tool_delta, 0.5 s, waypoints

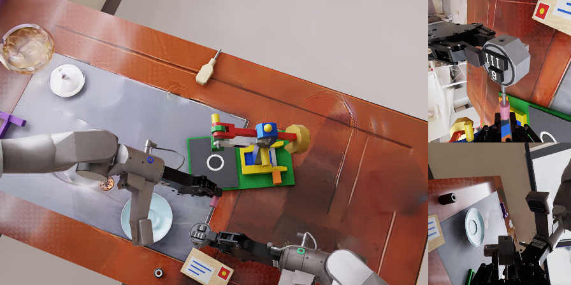R -1 950 105, -93 22 28, -13 -94 30, 22. L 2 973 205, 82 55 -17, -56 83 3, 12. Camera 1093, 0 95 31, 100 0 0

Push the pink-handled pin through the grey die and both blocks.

R501500500500500500486 L515501496500500500488
